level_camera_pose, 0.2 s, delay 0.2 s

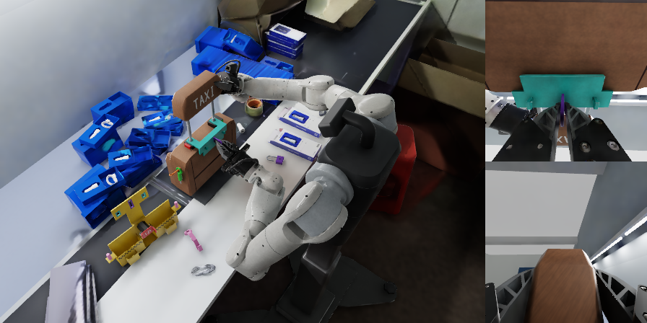R -121 792 1014, -47 -63 -62, -81 3 58, 60. L -92 988 918, -77 -30 57, -60 0 -80, 4. Camera 1227, 0 77 64, 100 0 0
R470698503453437438419503558060 L477747480423470557440500420004

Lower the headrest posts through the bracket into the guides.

R470702503453438437418503558020 L477747480423470557440500420000
